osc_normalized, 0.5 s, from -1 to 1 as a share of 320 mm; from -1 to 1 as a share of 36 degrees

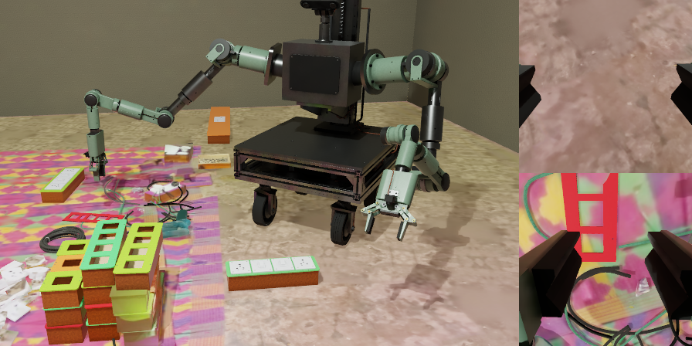R 464 -836 188, 0 0 -100, -93 -37 0, 42. L 663 451 309, 71 0 -70, -2 -100 -2, 75. Base. Camera 1912 766 948, -82 -46 -34, -49 87 0

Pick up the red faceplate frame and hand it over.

[0.010, 0.000, -0.236, 0.000, -0.001, 0.000, -0.11, 0.000, 0.000, 0.000, 0.000, 0.000, 0.000, -1.00, 0.000, 0.000, 0.000]
